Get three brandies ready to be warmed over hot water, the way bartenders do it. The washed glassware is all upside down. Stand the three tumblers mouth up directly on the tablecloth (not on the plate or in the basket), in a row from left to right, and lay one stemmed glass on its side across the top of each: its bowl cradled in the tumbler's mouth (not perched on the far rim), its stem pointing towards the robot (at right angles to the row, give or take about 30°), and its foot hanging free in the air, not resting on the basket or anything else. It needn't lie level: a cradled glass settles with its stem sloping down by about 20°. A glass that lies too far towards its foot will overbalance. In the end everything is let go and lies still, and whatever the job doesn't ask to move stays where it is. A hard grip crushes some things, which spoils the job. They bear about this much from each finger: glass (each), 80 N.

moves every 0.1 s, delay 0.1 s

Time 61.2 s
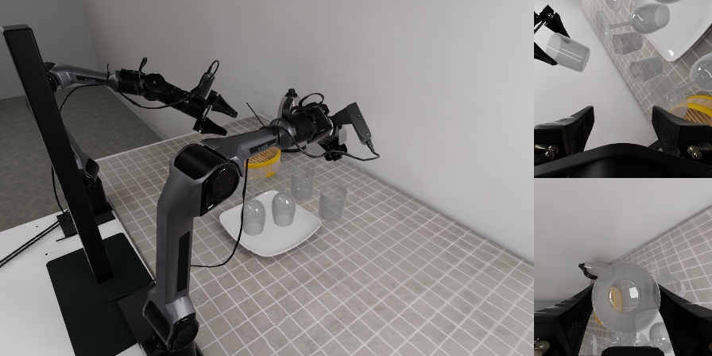C533 R543598458534551579541568439080 L475604486588547501454584530069

R537525480486504485500 L485512501528505499495
R536528480485503486500 L486511501527505498493
R535531480484502487500 L487511500527506498495
R526522485489502490500 L492507500519504498500
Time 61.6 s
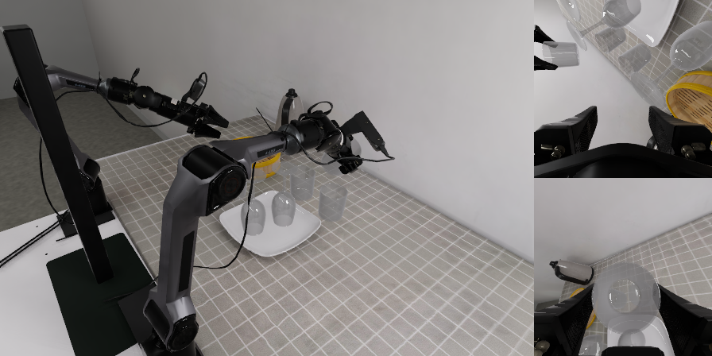C533 R552607451542558569548551428080 L469609486589545509457572555061

R524523486489501491500 L493506500519504498500
R525526486488501491500 L493507499520505498500
R523521489491501492500 L494506499517504499500
R524526487489500492500 L494506499519505499495
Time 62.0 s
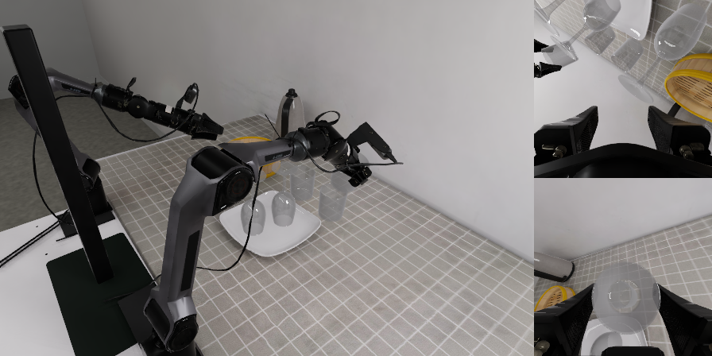C533 R557616447546565561552537423080 L466612487590542513462560570060

R524529486488499492500 L494507499520505499495
R521524489490499492500 L495506499517504498494
R521528488488499492500 L495506499517504498492
R522531488487498492500 L494507500518505498494
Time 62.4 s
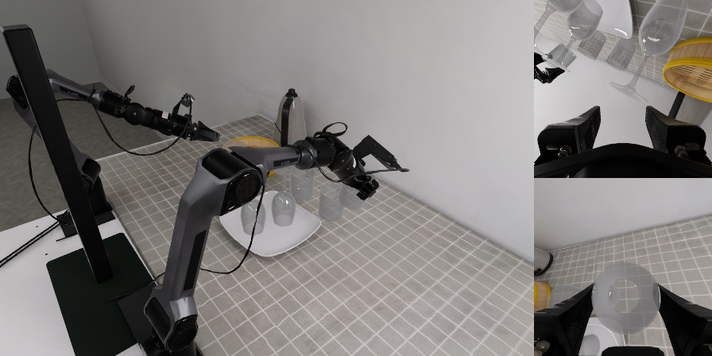C533 R562626444548570553555524420080 L464614486591539515467544583052

R520526490489498493500 L495506500516505498500
R519529491489498494500 L496507499518506498500
R519532491489497494500 L497507499520507498500
R517523493492498494500 L498505499516506498500
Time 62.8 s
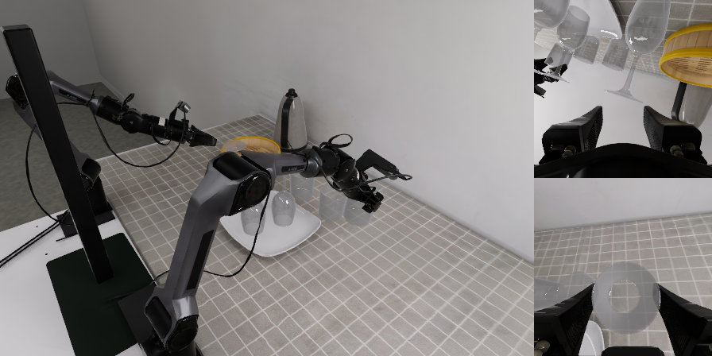C533 R565637440548575545558511420080 L462617487592535517472529591049

R515522495494498494500 L498508499518507499495
R513522496495498495500 L499512499520508500495
R511516497497499495500 L499511500515506500500
R509514498499499496500 L504515501511504502500
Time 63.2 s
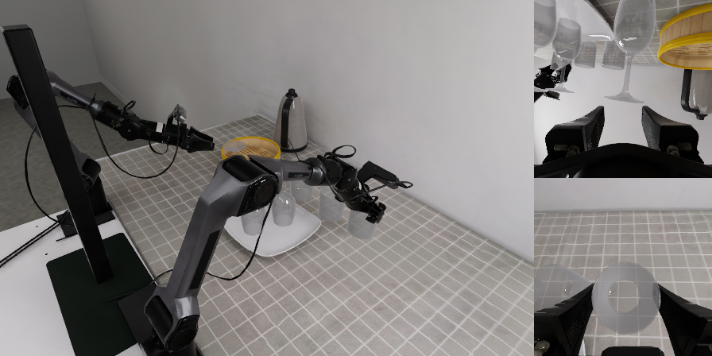C533 R568645439549578540561503421080 L461619486594531516480511597045

R508510498500500497500 L508517501507503503500
R508508499501500497500 L509520502506503504500
R507507499501500497500 L508517502505502503500
R507506499501500497500 L508512501503502502500
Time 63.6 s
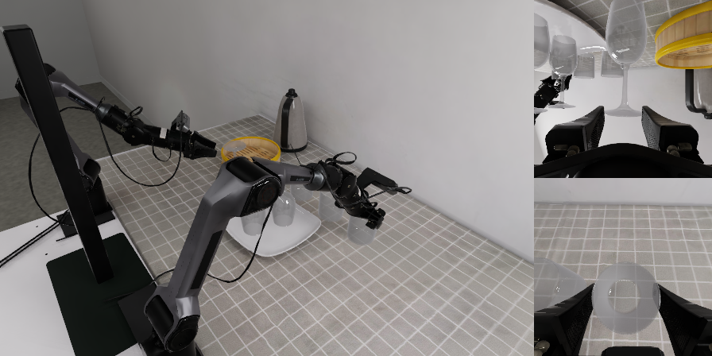C533 R568649438549578539562501421080 L463625487593534515483502598045

R507504499501501497500 L508509501
R506505499 L508507501501501501500
R505505498 L509504501
R505506498 L510503502500500500500
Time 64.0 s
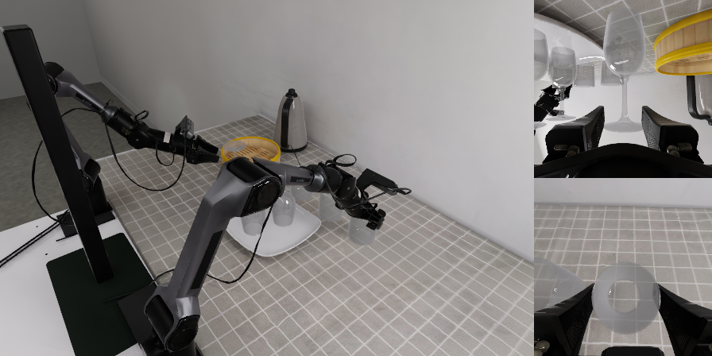C533 R569650439550577540562500421080 L464629487592537515484500599045

R504507498 L510503502500500501500
R504507498 L508501501
R504506498 L506500501
R504507498 L504500500
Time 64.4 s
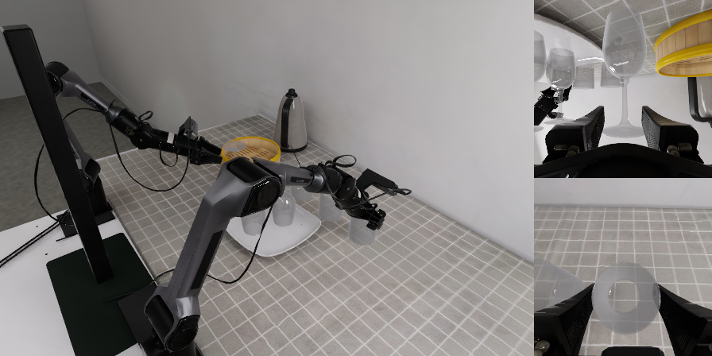C533 R569650439551576540562501421080 L466630487591538515484500599045

R504507498 L503501500
R504506498 L503501500
R503506498 L503501501
R502506497 L502500500
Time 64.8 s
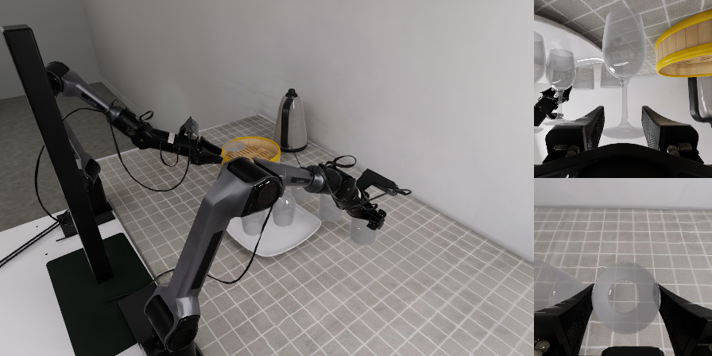C533 R570650439552576541561501421080 L466630487591538515484499599045

R501505497
R500505497
R500505497
R500505497
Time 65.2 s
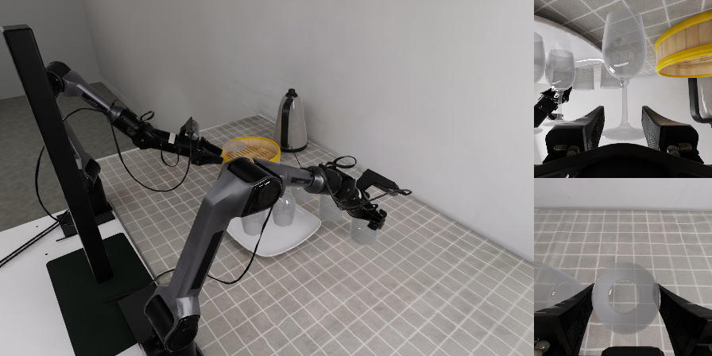C533 R570650439552575541561501421080 L467630487591538515484499599045

R500505497
R499505498
R499504498
R499504498
R499504498
R499504498
R499504498
R499503498
R499503498
R499503498
R499503498
R499503498
R499503498
R500503498
R500503498
R499503499
R499502499
R500503499500500501520
R500502499500500501520
R500496502501500500512
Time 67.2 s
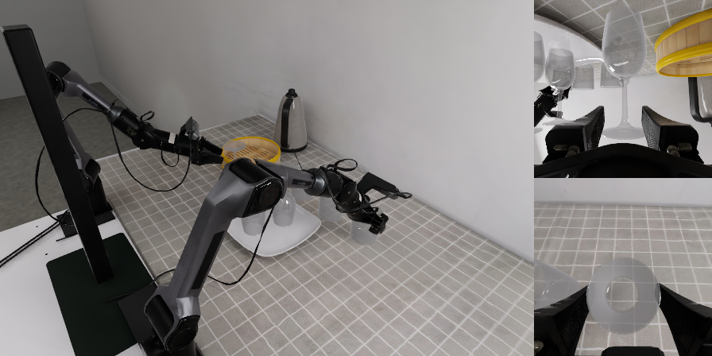C533 R570654437550578538561499421092 L467630487591538515484499599045

R502479511505500497500
R503474513506500496500
R503476512506500496500
R500475508505500497500
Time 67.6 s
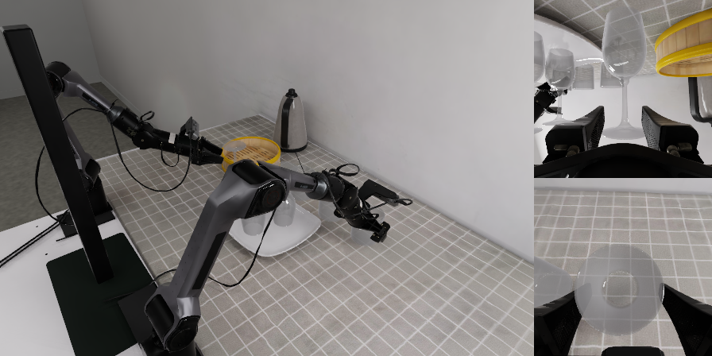C533 R570655436549579537561499421098 L467630487591538515484499599045

R497477503503500498500
R492470496
R487464491
R476470484500500501496
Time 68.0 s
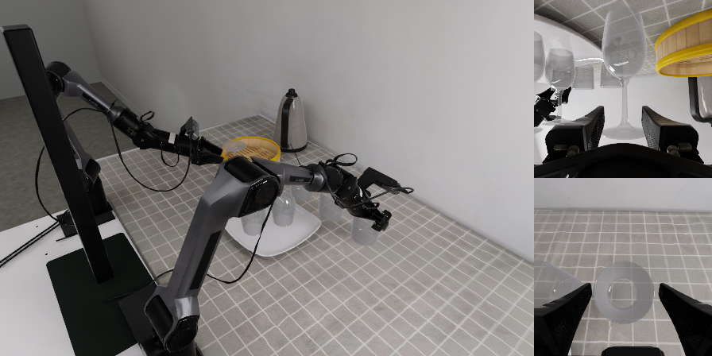C533 R569645437552575540561500421098 L467630487591538515484499599045

R469479479
R472492481
R469499482500499501492
R465502481500499499495
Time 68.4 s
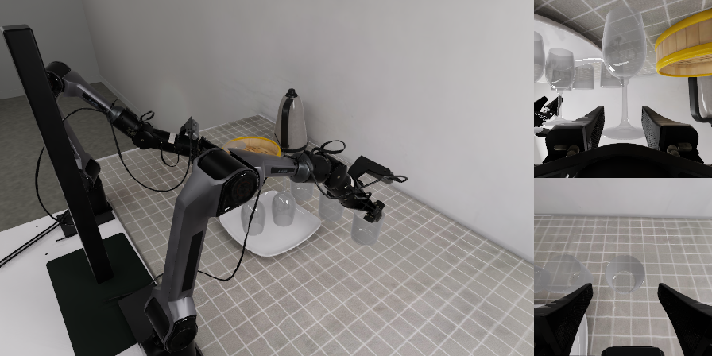C533 R561636431552575541561500421094 L467630487591538515484499599045

R462502480501498498500
R461500483503497497490
R461498485504497496495
R460498487505496495494
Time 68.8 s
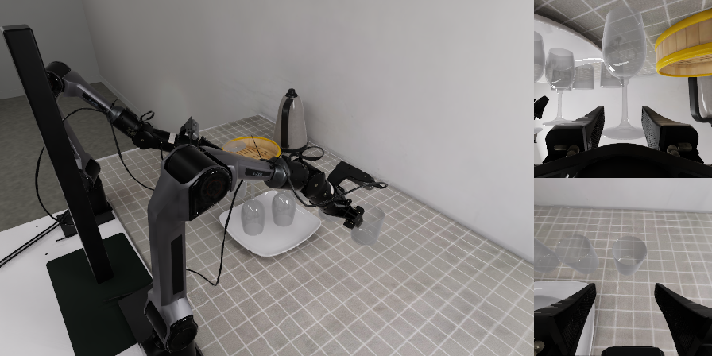C533 R548636425553573543563500423084 L467630487591538515484499599045

R459497490505495494490
R458498492506494494495
R458497494506494493493
R458497497507492493490
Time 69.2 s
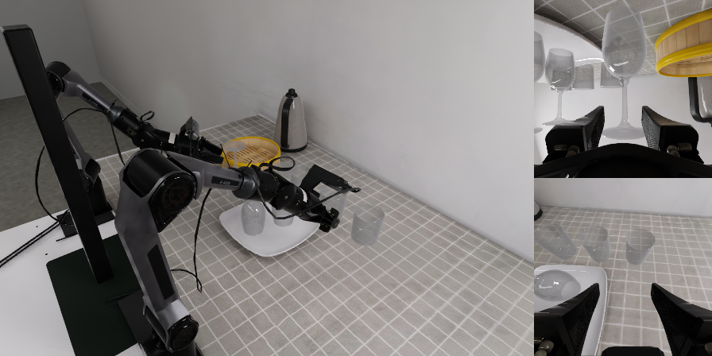C533 R534634421554567550568500427075 L467630487591538515484499599045

R458497500508491492490
R460497502508491492491
R460496505509490492490
R459496508510489493490
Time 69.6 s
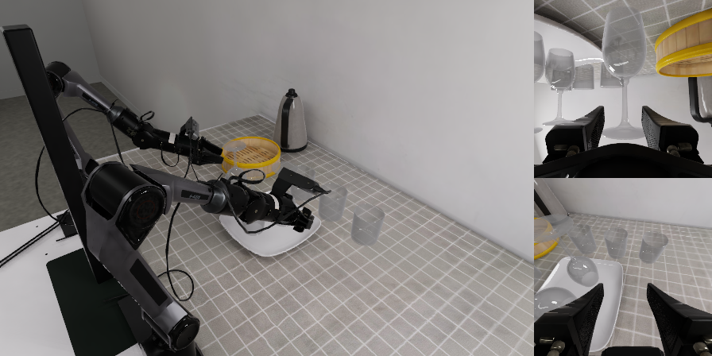C533 R520632421554558561575499434061 L467630487591538515484499599045

R464496508509489494492
R464496511509488494490
R462495514510487494492
R466496514508488495500
